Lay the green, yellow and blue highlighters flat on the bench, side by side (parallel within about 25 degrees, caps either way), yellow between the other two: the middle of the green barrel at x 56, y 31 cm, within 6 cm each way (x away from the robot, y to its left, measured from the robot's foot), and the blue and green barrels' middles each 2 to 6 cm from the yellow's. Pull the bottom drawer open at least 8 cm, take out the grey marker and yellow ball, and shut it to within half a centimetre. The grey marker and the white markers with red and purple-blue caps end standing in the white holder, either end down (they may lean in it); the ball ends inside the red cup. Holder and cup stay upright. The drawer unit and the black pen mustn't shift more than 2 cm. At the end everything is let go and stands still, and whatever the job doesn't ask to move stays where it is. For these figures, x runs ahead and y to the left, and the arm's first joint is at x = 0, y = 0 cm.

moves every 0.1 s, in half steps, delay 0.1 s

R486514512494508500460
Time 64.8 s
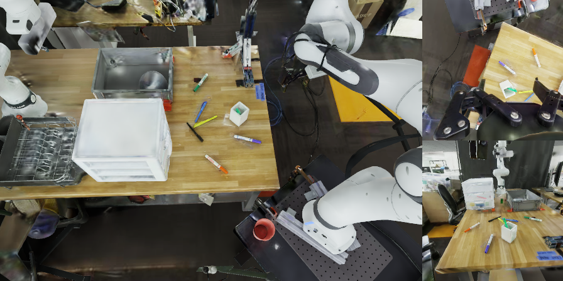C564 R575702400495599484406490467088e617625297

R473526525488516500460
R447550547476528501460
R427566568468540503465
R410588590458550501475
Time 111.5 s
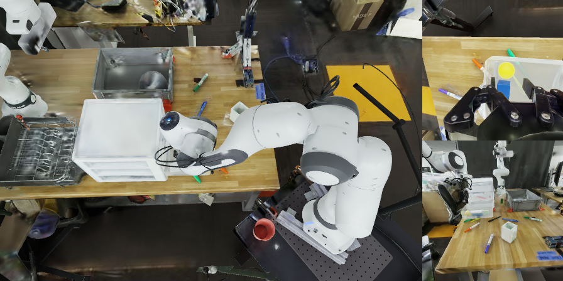C564 R484766357519598500402519500056e567639318

R496506502
R496504502
R496502502
R496498502
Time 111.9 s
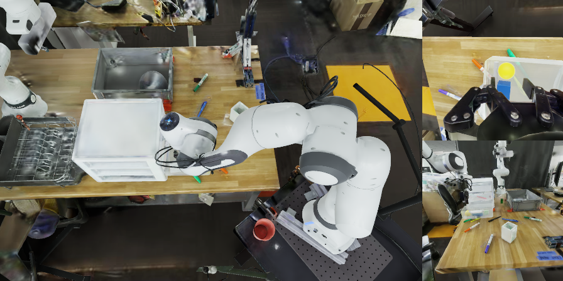C564 R484767357519598500402519500056e566640319

R496498502
R496498502
R496498502
R496498502
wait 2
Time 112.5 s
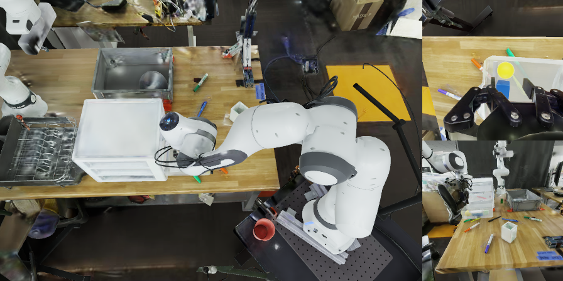C564 R483767357519598500402519500056e566640319

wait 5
R504512500500498502500
R506524500500498504500
R508548500500498508500
R510570500500498514500
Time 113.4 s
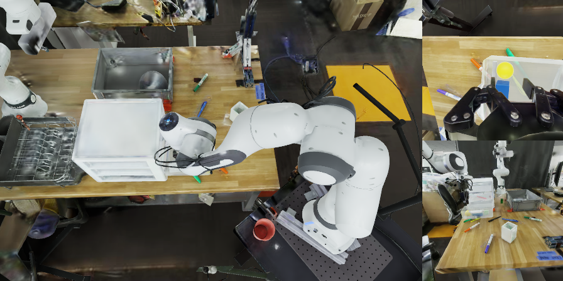C564 R483768358519598500402519500056e565640319

R514578498498498514500
R516578496498498514500
R514560494498498510500
R510542492498498508500
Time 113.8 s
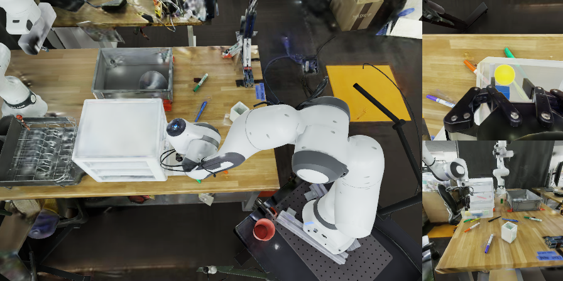C564 R484779358514599501401514501056e563642320

R506522492498498506500
R504508492498498506500
R502500492498498506500
R504498494498498506500
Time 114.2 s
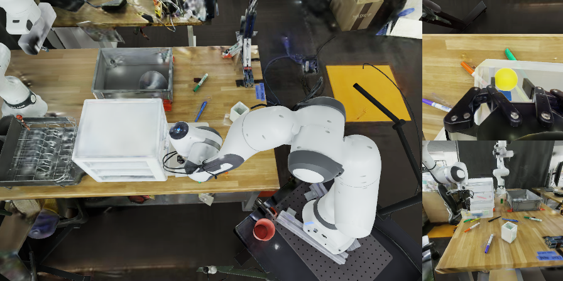C564 R484783358513599501401513501056e561644321

R504498494498498506500
R504500494496498504500
R506498492496498504460
R506496492496498504460
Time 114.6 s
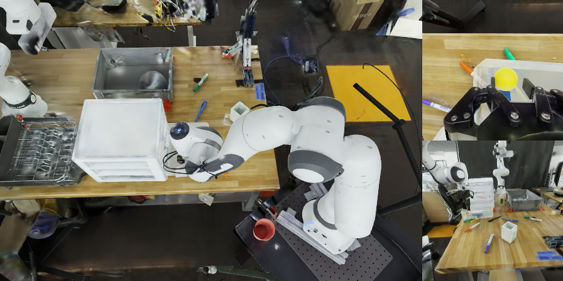C564 R484783358512599501401512500055e562644321

R504494492498500502460
R504492492498500502460
R502492494498500500460
R500496496498500500460
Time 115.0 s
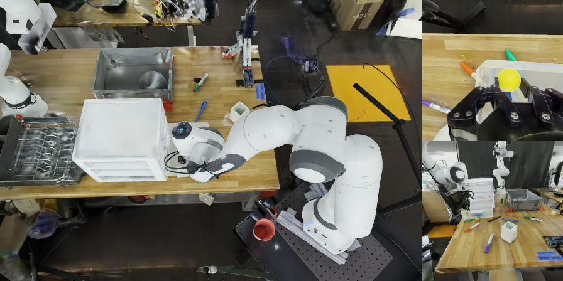C564 R485783358511599501401511499044e562643321

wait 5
R498492500
R496482500
R496458500
R494436500
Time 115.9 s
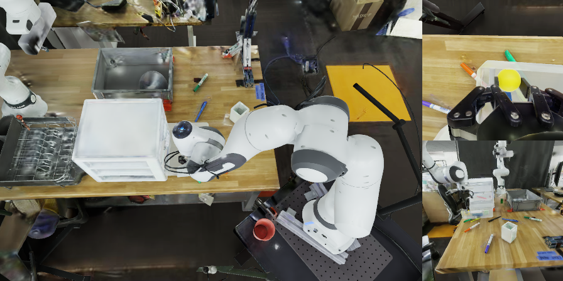C564 R485782357511599500401511499044e564642321

R498406492498492498490
R504386486496484498490
R523378466492472496490
R543378451490462494490
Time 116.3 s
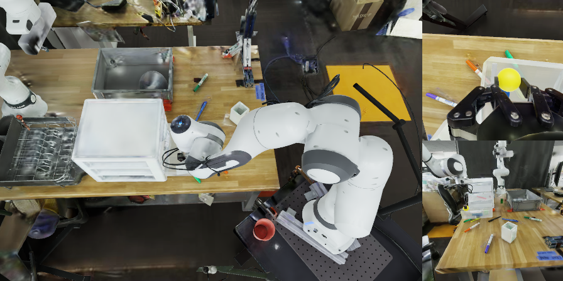C564 R485771356511599499401511494044e569638318

R572396426488450492490
R596416410486442490490
R618444394484436490490
R630462385484434490490
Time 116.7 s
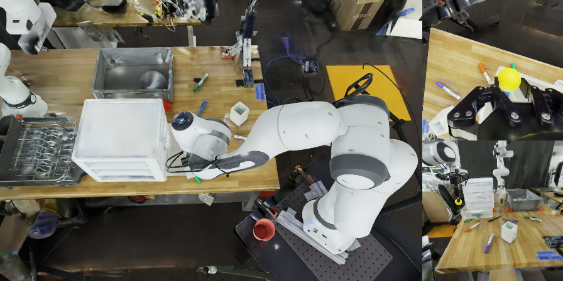C564 R493755346516599496406514468044e581631313

R636480381484434492490
R636492381484432492490
R635500379484432492490
R633506379484432494490
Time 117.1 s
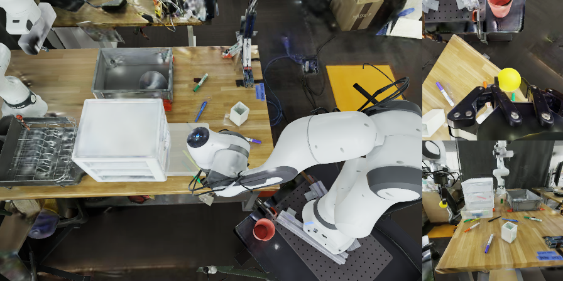C564 R511753328524597493424514437044e595626305

R630514381484432494490
R628520383484432494490
R624532387484432494490
R620540391484432494490
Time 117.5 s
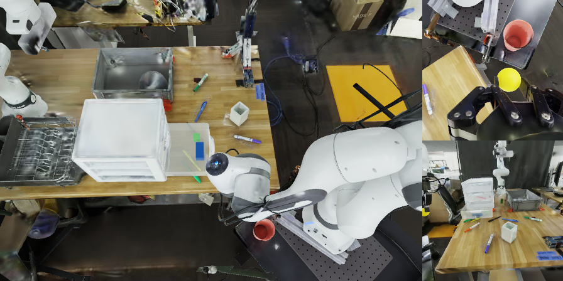C564 R530757309531595493452510413044e607625299

R604548404486438496490
R588554416486442498490
R563554437488452500490
R545550449490460502490
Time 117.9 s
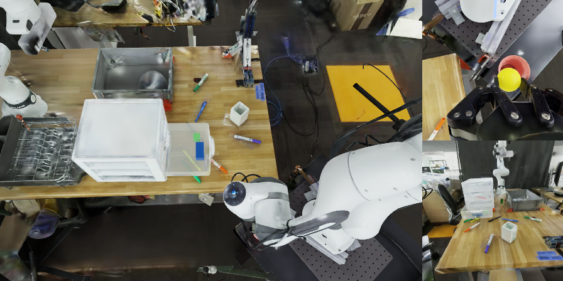C564 R548765294538592496482504402044e614625297

R519532470494476504490
R502518482496486504490
R490508490498494504490
R486504492
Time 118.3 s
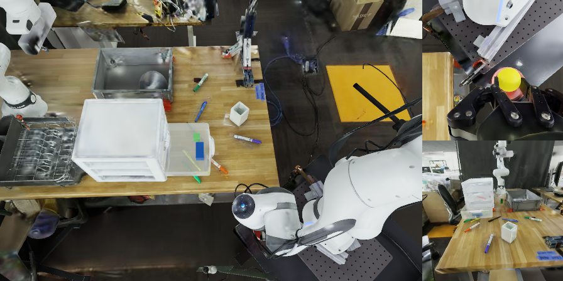C564 R553769290539592499495501400044e615625297

R484502492
R486502492
R488502492
R492502494
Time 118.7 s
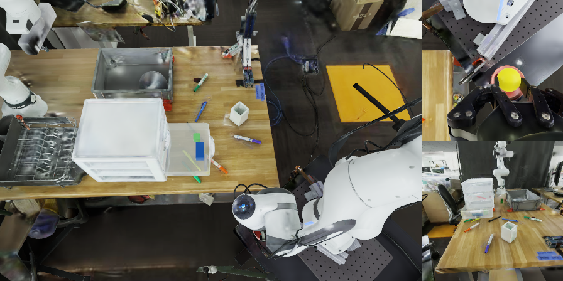C564 R552770290538593499496500400044e615625297

R494500496
R494500498
R496498498
R496498498
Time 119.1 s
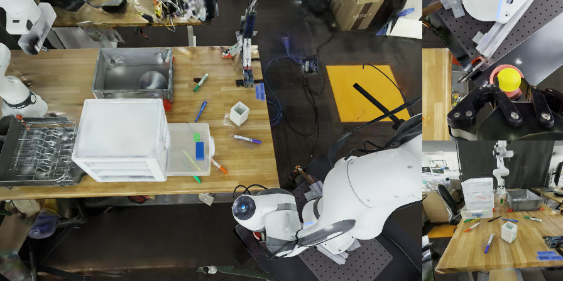C564 R552770290537593499497500400044e614625297

hold
hold
hold
hold
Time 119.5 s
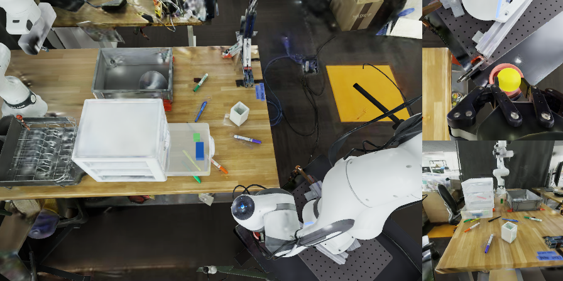C564 R551770289537593498497500400044e614625297

hold
R504508500
R506520498
R508536498
R510552496
R514558498
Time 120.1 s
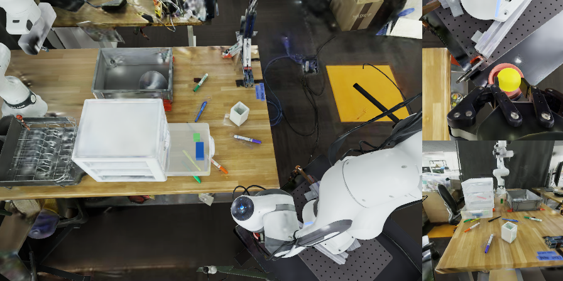C564 R551771289538593498496500400044e612625297

R518558498
R516546500
R514536500
R510522500
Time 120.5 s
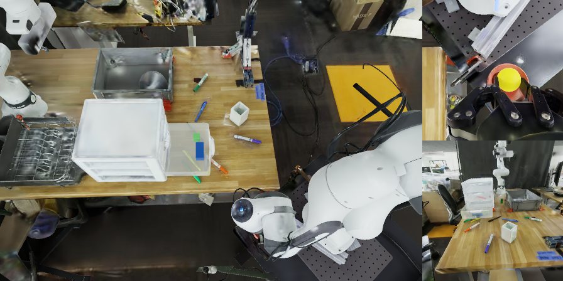C564 R553779289538592498496499400044e603625298

R508512500
R506506502
R506504502
R506502502
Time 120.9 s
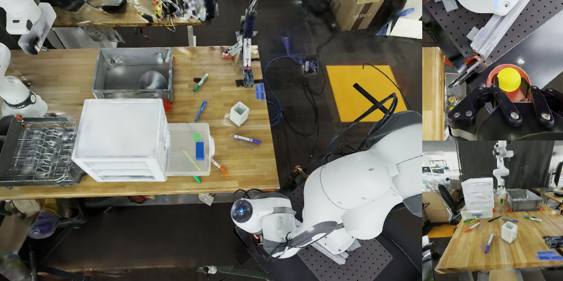C564 R553781288539592497495499400044e600625298

R506502502
R506502502
R506502504
R504500504
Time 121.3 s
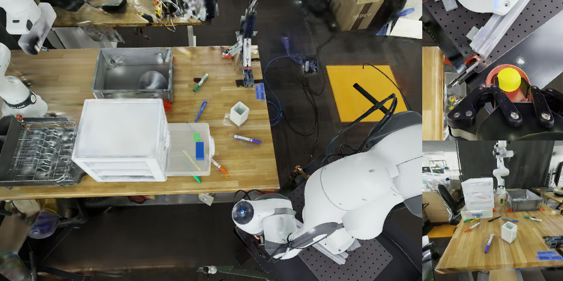C564 R554781288538592498496500400044e600625298

R500498506
R498496506
R498496504
R500496504
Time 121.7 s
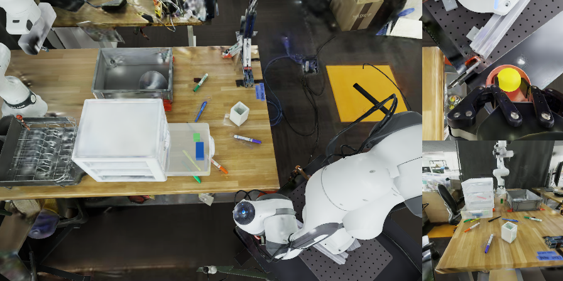C564 R554782288538593498496500400044e601625298

hold
hold
hold
hold
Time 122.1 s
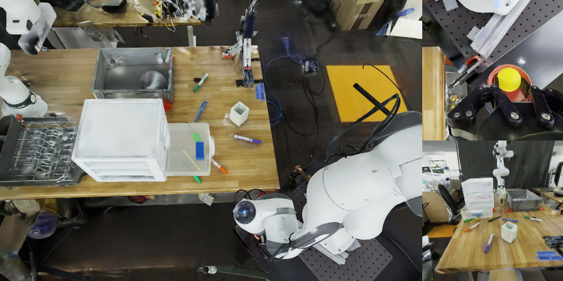C564 R554781289537593499496500400044e602625297

hold
R500500500500500498514
R500498500500500498505
R500500500500500498505
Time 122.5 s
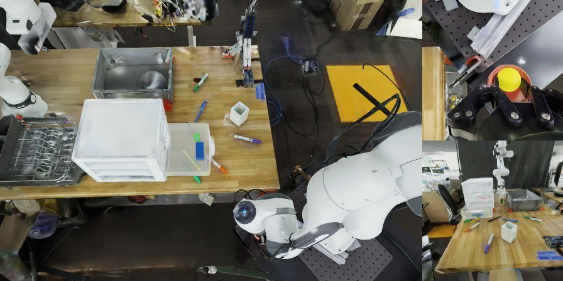C564 R554781289537593499496500400046e602625297

hold
R498490500500500498483
R496482500500500498483
R488462502500502500485
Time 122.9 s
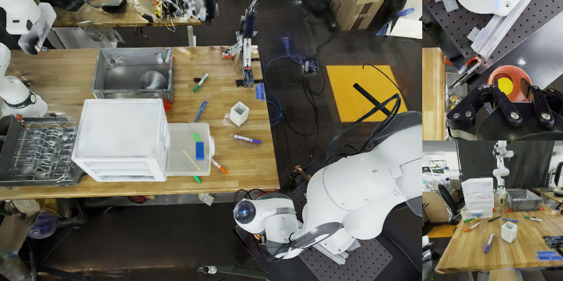C564 R554781289538593499496500400042e602625297

R480446504502504500495
R466428517506514502500
R455416531510522502500
R437414555518536502500
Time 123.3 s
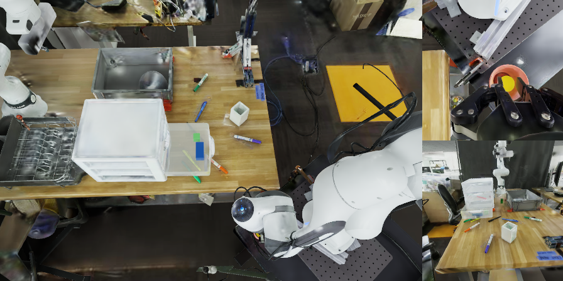C564 R552774290538592498492501400032e608625297

R422416578524546499500
R406432600528556497500
R392446614530562497500
R385468624532566495500
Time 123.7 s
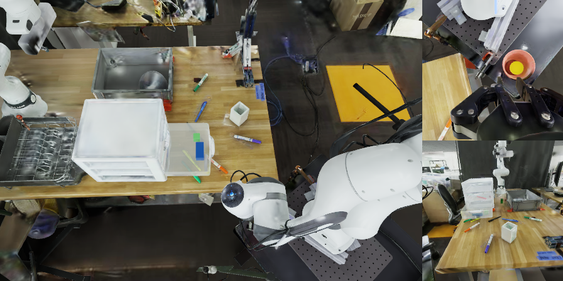C564 R542762300537593500470512405032e611625297

R379486627532568493500
R375502627530568491500
R371514627530568489500
R369524629530568489500
